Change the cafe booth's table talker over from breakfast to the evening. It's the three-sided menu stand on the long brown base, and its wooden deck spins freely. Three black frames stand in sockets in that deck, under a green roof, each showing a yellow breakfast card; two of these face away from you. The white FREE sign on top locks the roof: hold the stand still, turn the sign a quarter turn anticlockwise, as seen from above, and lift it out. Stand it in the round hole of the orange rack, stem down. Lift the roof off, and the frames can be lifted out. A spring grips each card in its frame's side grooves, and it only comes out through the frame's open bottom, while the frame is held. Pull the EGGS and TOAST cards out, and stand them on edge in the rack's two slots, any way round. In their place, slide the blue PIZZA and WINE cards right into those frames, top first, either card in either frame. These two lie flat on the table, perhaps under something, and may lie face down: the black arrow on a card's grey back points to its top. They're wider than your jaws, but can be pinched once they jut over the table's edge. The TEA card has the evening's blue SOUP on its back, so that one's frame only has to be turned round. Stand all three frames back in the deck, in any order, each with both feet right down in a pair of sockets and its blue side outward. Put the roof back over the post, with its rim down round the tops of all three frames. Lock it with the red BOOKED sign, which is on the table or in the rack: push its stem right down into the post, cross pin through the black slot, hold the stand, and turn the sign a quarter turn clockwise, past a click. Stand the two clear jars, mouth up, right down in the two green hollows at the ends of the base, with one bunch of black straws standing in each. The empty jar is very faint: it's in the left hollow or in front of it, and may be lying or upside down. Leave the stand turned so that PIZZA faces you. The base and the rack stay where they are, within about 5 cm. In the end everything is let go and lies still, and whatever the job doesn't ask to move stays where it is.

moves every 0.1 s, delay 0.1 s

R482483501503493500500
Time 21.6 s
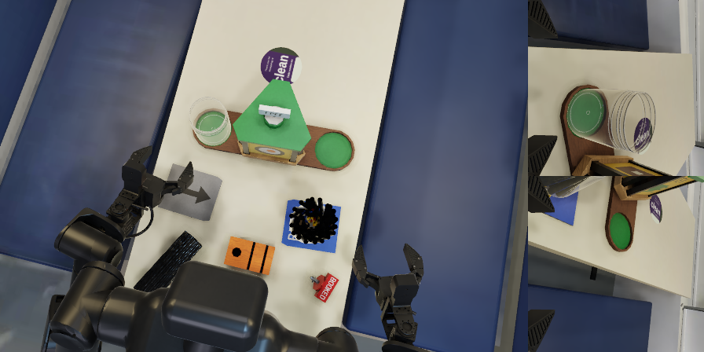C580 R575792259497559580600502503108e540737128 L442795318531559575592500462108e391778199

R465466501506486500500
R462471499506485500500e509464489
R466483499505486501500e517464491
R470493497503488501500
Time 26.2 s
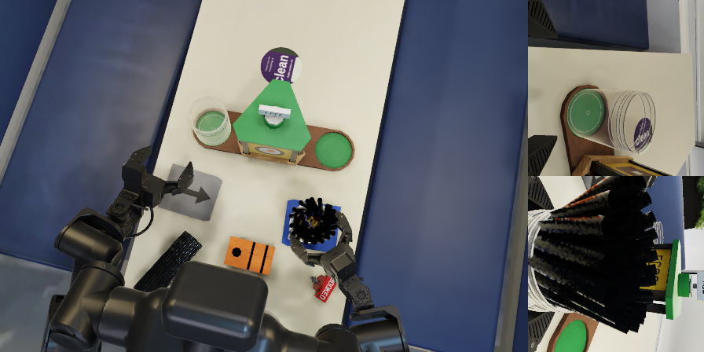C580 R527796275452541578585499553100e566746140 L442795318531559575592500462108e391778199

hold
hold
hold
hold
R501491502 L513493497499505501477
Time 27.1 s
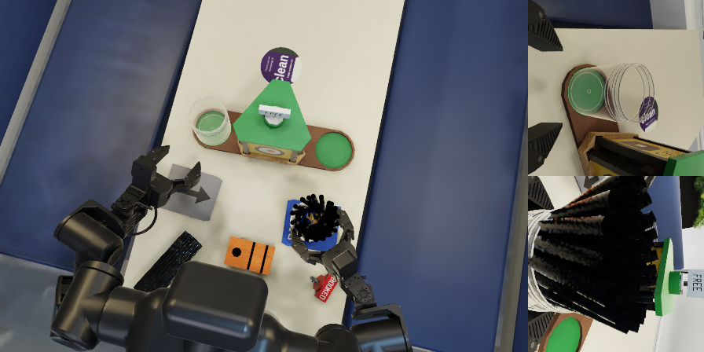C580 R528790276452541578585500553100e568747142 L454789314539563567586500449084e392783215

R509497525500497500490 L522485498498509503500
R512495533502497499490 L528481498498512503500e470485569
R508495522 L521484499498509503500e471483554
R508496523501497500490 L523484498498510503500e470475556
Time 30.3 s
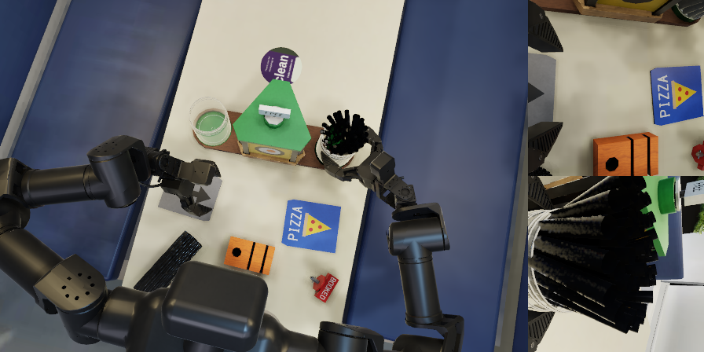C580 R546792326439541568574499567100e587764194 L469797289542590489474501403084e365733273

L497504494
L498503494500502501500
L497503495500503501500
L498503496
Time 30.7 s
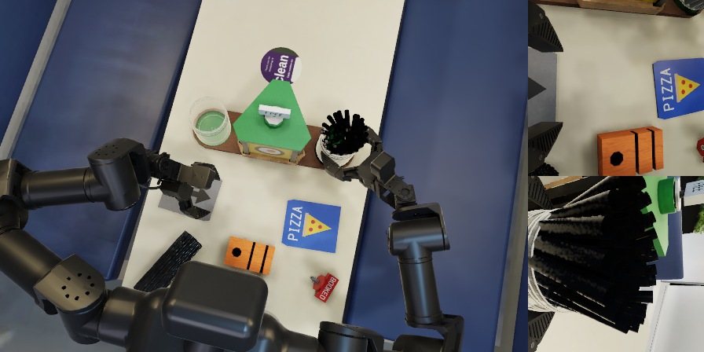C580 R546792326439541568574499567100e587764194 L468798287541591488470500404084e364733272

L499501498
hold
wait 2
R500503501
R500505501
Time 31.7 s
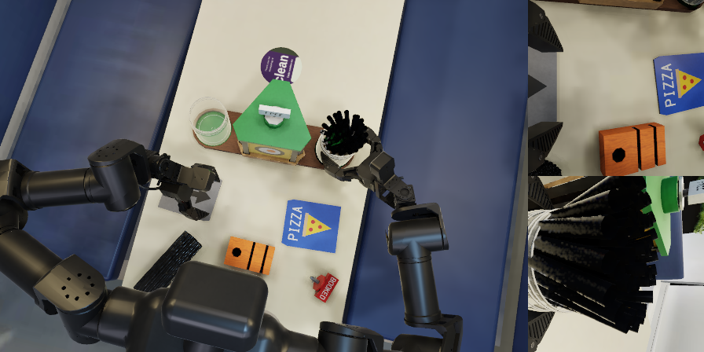C580 R546793326439541568574499567100e587764194 L467798287540591487470500405084e364733272

R500507500
R500505500
R500504500
R500502500
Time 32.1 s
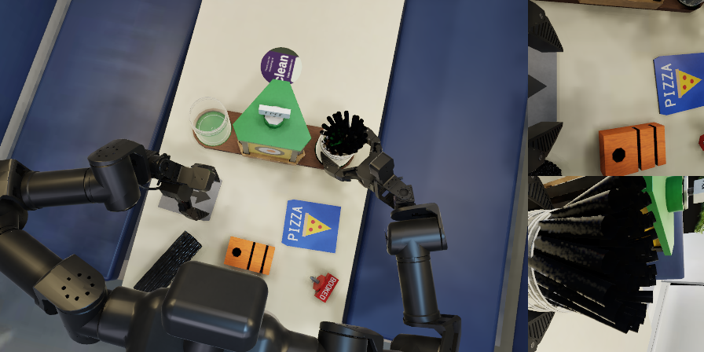C580 R546795326439541568574499567100e586764194 L467798287540591487470500405084e364733272

hold
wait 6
R500501500 L505511499
R500503500 L510521498
R500503500500500500514 L513526495
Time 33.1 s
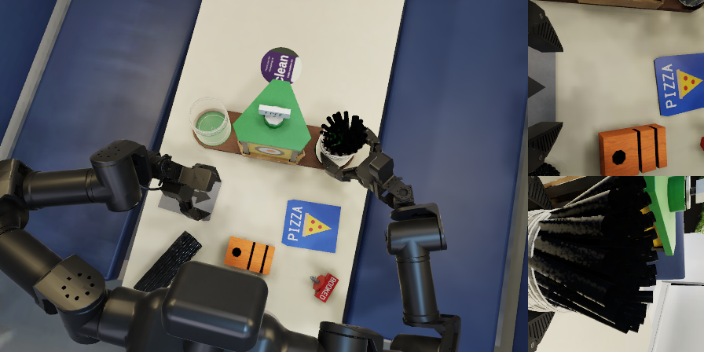C580 R546795327439541568574499567100e586765194 L469802286540591488470501405084e366735273

R500501499500500500509 L513526496
R500500499500500500508 L512526496
R500501499500500500505 L512527496
R508496491 L508523497
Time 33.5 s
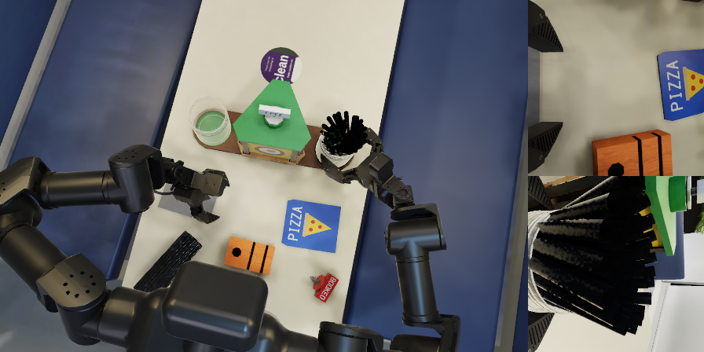C580 R546795327439541568574499567107e586764194 L474811285540591488470501405084e369740274

R516491483 L503518498
R521489478 L490510503
R521489478 L481504506
R521490478 L475502509
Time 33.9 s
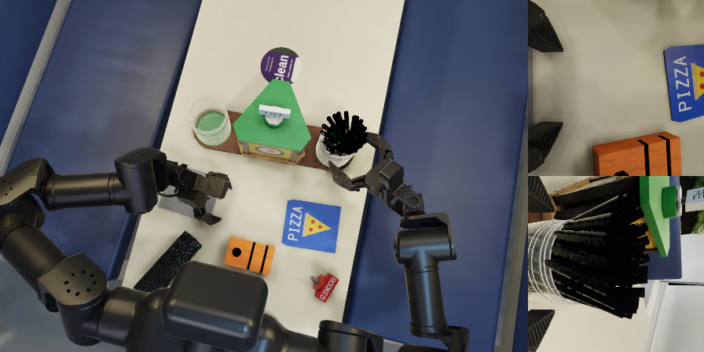C580 R552791319439540568574499567108e589761187 L471816286541590487469500405084e368740273

R521489478 L475502508
R518486480 L474502508
R515483483 L475502508
R514481484 L475502508
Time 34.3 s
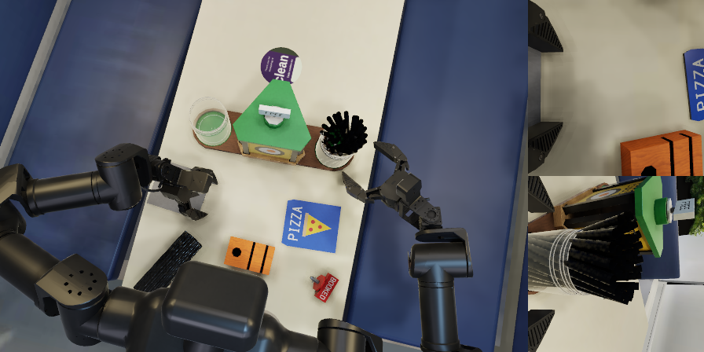C580 R559784312439540568574499567108e591756180 L462816289541590487469500405084e361735267

R515481484 L474502507
R510489490 L474502508
R504497496 L474502508
R499501498 L486496505
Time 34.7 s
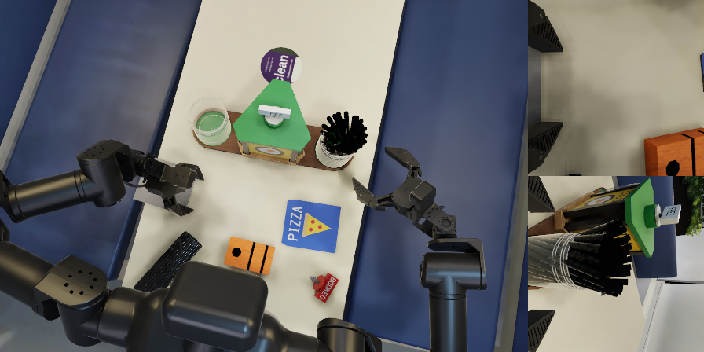C580 R563779308439540568574499567108e592754176 L452816292541590487469500405084e357730263

L497490501
L505484500
L504483501
L502480502
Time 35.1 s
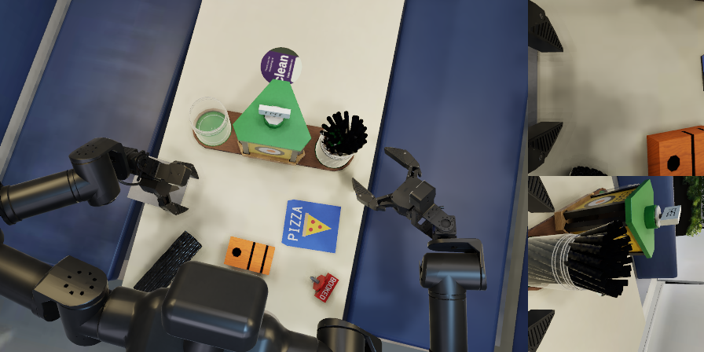C580 R562779308439541568574499567108e592753176 L451812291540591487470499405084e356728261

L501479502
L501481503
L501485502
L501488502
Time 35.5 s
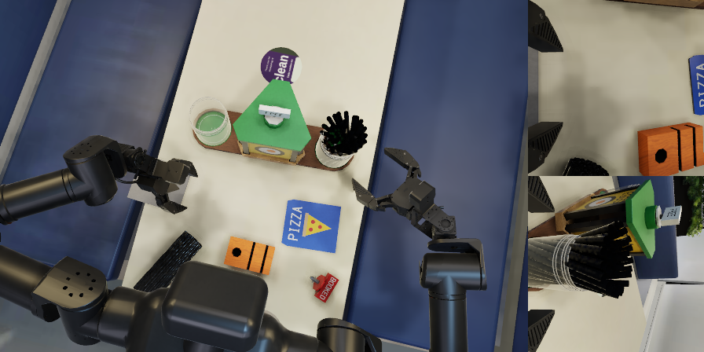C580 R562779308439541568574499567108e592753176 L452805291540591487470500405084e355726261

L501490501
L501492501
L500493501
L500493502
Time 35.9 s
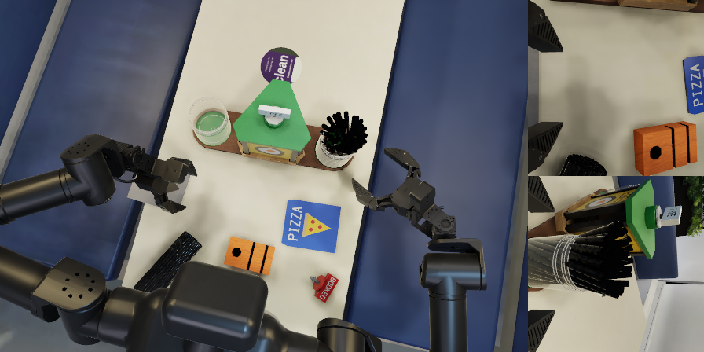C580 R562779308439541568574499567108e592753176 L452802291540591487470500405084e355725261

L500492502
L501493501
L501495501
L500498501
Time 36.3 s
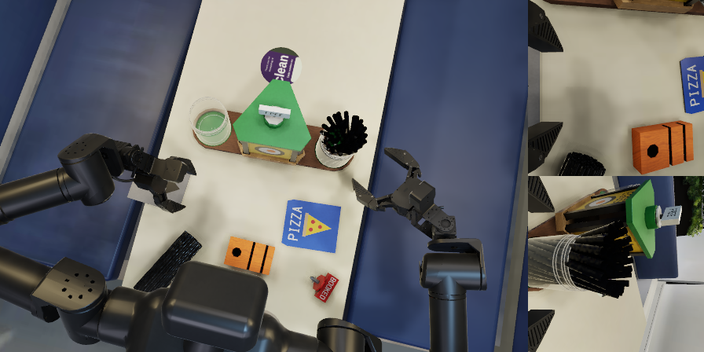C580 R562779308439541568574499567108e592753176 L452800291540591487470500405084e354724261

hold
hold
hold
R500479507498507499486 L509481508499497495460
R500458513496513497486 L517462516498494491460
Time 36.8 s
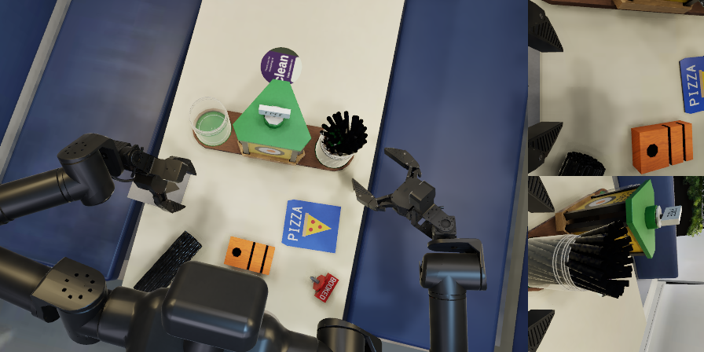C580 R563779308441542569576500565107e592753177 L452798291541590486470499405081e354724261

R488446515497513495489 L520453525499492489460
R479448515497513495494 L521454525499492489460
R465455512498511496500 L523456525500492488460
R456460510499509497500 L524456526500492487464
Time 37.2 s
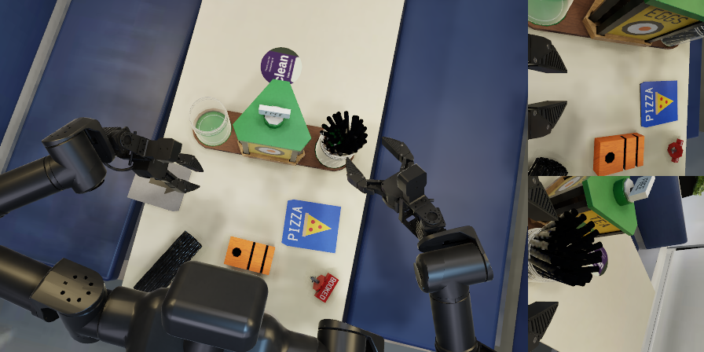C580 R556761314461551577589501545095e596752189 L462779299558581488482499402020e355722262

R455470508500505499500 L522463524500493488480
R459474508501504499500 L520470522500493489495
R463480506500504499500e507484537 L519474519500493490500
R464484505498504499500e509477534 L518476519500494490500
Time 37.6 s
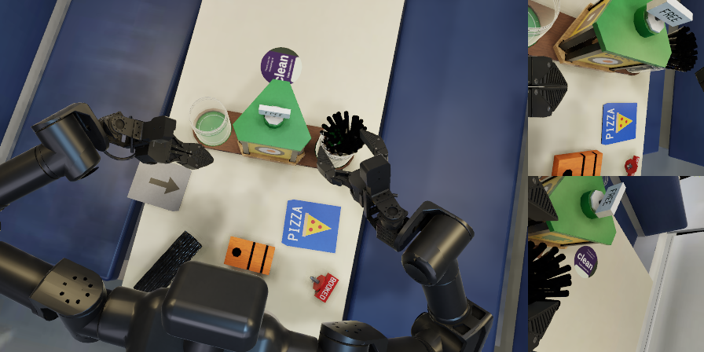C580 R540751316469553579593500536095e596752208 L471766307571570494492500400000e356722265

R466487505497505498500 L519477519500494489500
R465487505498505499500 L519480519500493490500
R463487505497507500500 L519484519500493490500
R461488505496510500500 L521486519500494489500
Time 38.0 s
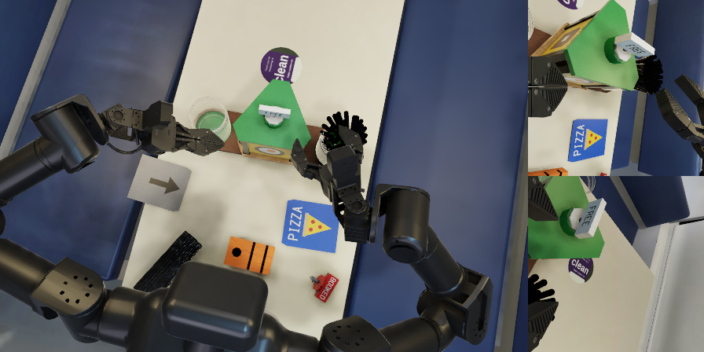C580 R528747318479557579597500525095e595745224 L479757314581558501501501400000e358724267

R464489505497508499500 L518490517500494490500e505514504
R467492505496509500500e479485545 L520495517500494490500e507518504
R474493506495512500500e495458537 L522499517500494489500
R479495504496508499500 L517503513500495492500
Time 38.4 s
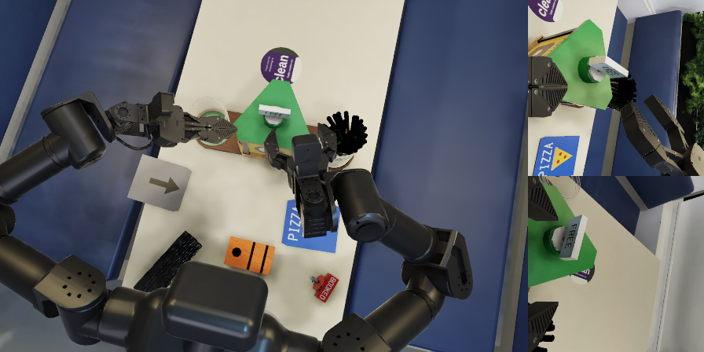C580 R516744320491563577600503509095e589738241 L487754322589545509509501400000e360729268

R488496504497508497500 L511510506500497496500
R490498504497510498500e501435520 L509514503
R492496505498509498500 L507516501
R494496504498506498500 L505511502
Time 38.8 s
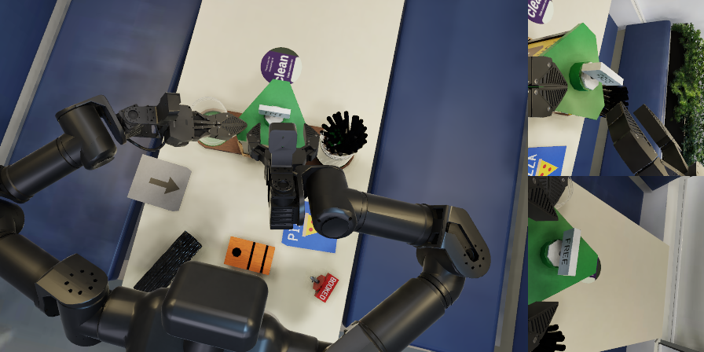C580 R511743321502567575600502496095e589717250 L491757323590542511512501401000e362733269

R493497503498506498500e490460511 L503507501
R494497503499506499500e488461510 L501503501
R494497503499505499500 L500502501
R495498503499505499500 L500502501
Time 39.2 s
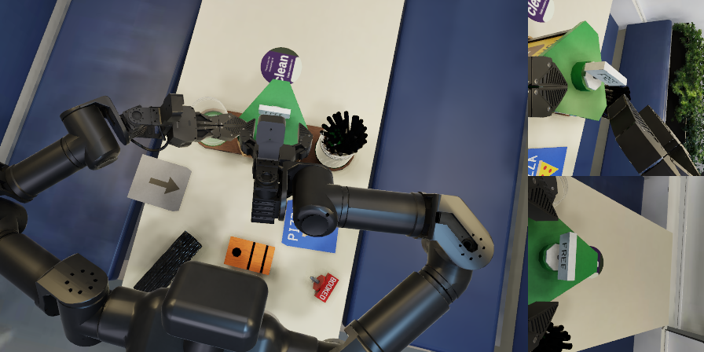C580 R509743322508569572599501487095e584703254 L492759323590542511512500401000e363734270

R494498503499505499500e486473507 L500502501
R494498503498505499500 L500502501
R496497503499503499500
R498498502
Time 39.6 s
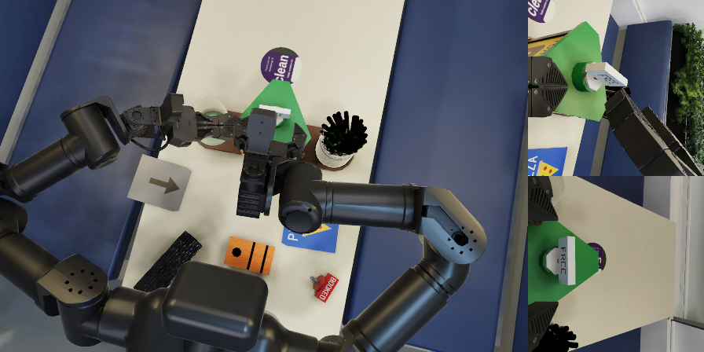C580 R507743322513571569598500482095e580696257 L492759324590542511512500401000e363734270

Re498490499
Re499491499
R500499501
hold
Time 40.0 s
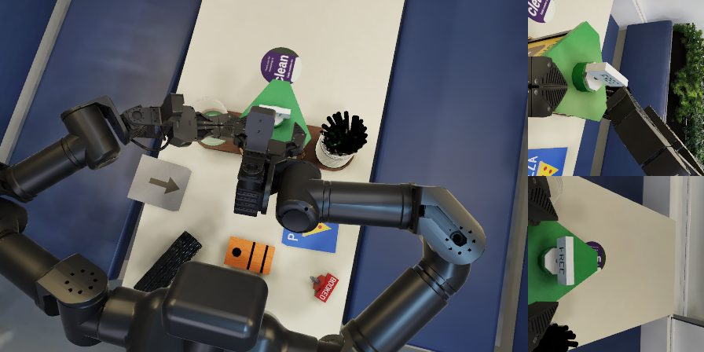C580 R507743323514571569598500481095e579694257 L492759324590542511512500401000e363734270

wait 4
L500501500
L500501500
L500501499
hold
L500507500
L500508500
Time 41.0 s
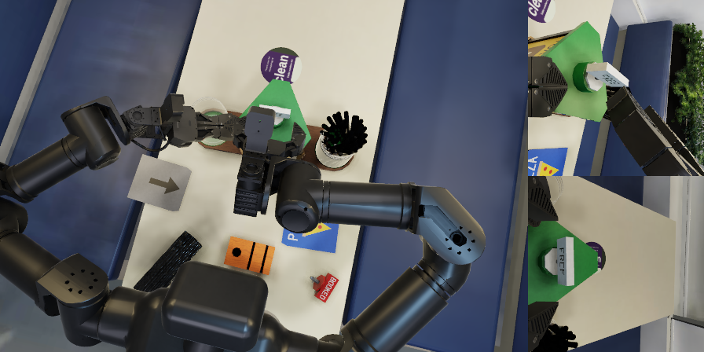C580 R507743323514571569598500481095e579693257 L492760324590542511512501401000e363734270

L500507499
L499507498
L499507498
L499507498
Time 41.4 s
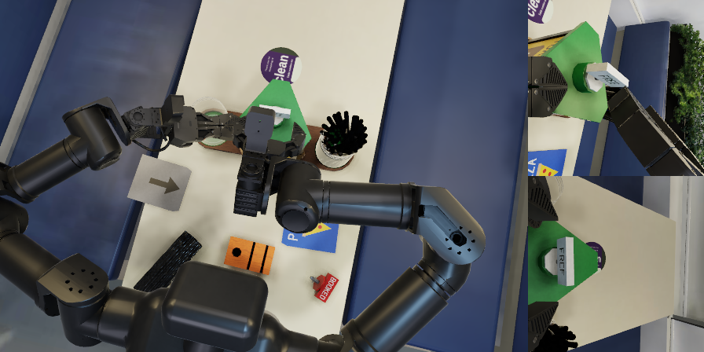C580 R507743323514571569598500481095e579693257 L492760324591541511512501401000e363735270

L499508499
L499508499
L498508498
L498508498
L498509498
L498509498
L498509498
L498509499
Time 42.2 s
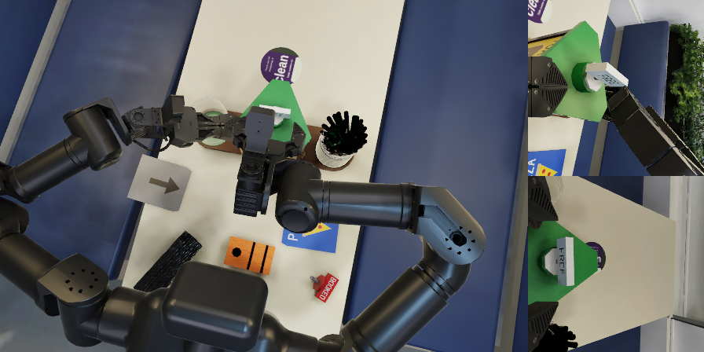C580 R507743323514571569598500481095e579694257 L492760324591540511512502401000e363735270

L498509499
L498509498
R501506506 L498509498
R502511511 L498509498
R503514511500500500500 L498509498
R502509506e498485497 L498509498
R502508505e497479496 L498509498
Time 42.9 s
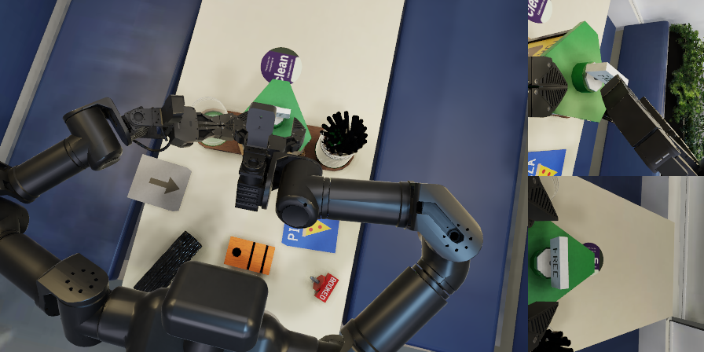C580 R507747326512571569598501482095e579694257 L492760324591540511512502401000e363735270

R504503506 L498509498
R503506505499499499500 L498509498
R502506505 L498509498
R503505505e496486498 L498509498
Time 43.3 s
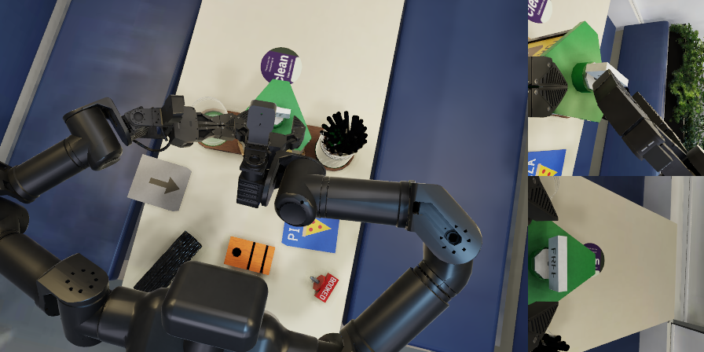C580 R507748328512571570599500483095e578689256 L492760324591540511512502401000e363735270

R503505505e495483497 L498509498
R503502505 L498509498
R502503504 L498509498
R502502502500500500460 L498509498
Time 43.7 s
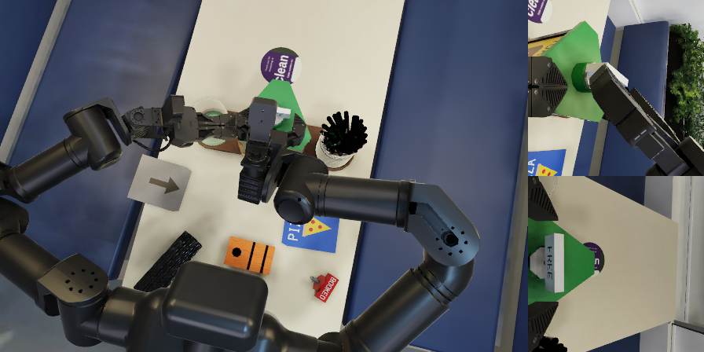C580 R508750330512571570599500483095e577685256 L492760324591540511512502401000e363735270

R501501501500500500460e498495499 L498509498
R501501500500500500460e498494499 L498509498
R501500500500500500460 L498509498
R500500500500500500460 L498510498
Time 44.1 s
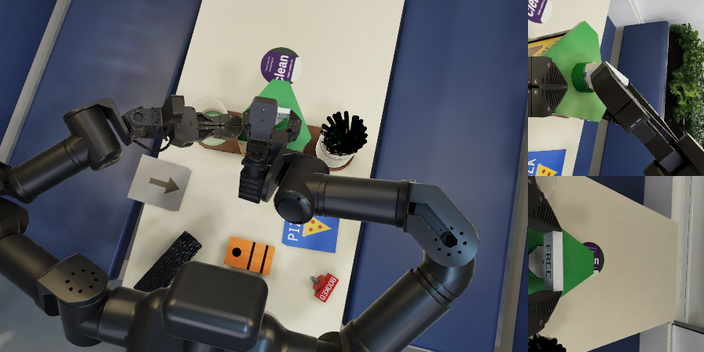C580 R508750330512571570599500483072e576684256 L492760324591540511512502401000e363735270

R500500500500501500460 L498510498
L498510498
L498509498
L498509498
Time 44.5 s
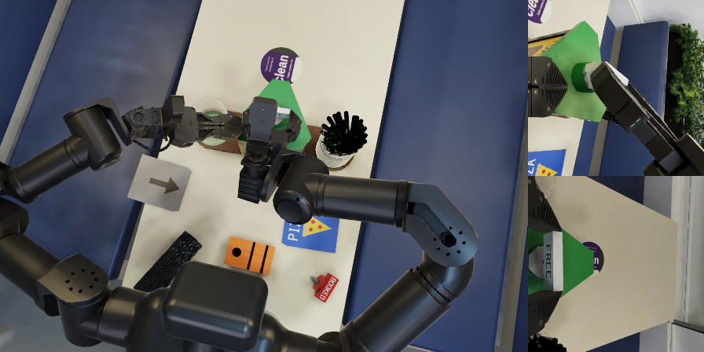C580 R508750330512570570598500483072e577684255 L493760324591540511512502401000e363735270

L498509498
L498509498
L498509498
L498509498
L498509498
R500500500500491500490 L498509498
R500500500500483500490 L498509498
R500500500500480500490 L498509498
R500500500500480500490 L498509498
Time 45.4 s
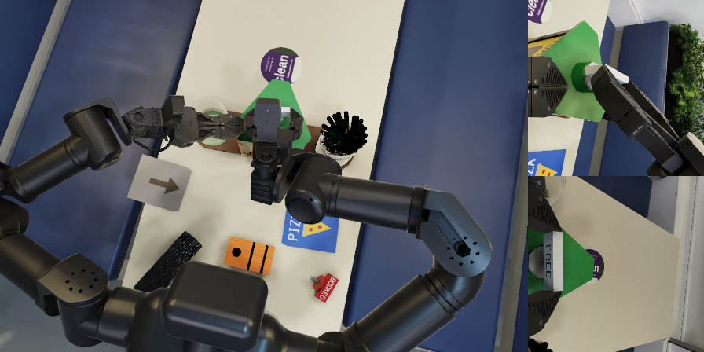C580 R508750330502571571600499498072e581684251 L493760324591540511512502401000e363735270

R500500500500481501490 L498509498
R499500499500481501490 L498509498
R499500499500480500490e518508484 L498509498
R499500499500480500490e515509486 L498509498
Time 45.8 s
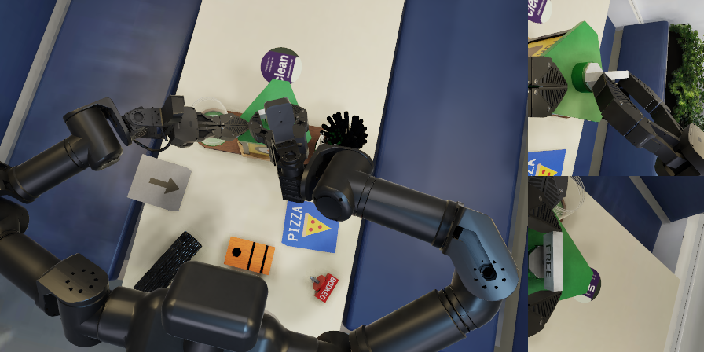C580 R508750330480571568595499530072e590685242 L493760324591540511512502401000e363735270

R499500500500481501490 L498509498
R499500499500481501490 L498508498
R498500498499480501490 L498508498
R498500498499480501490 L498508498
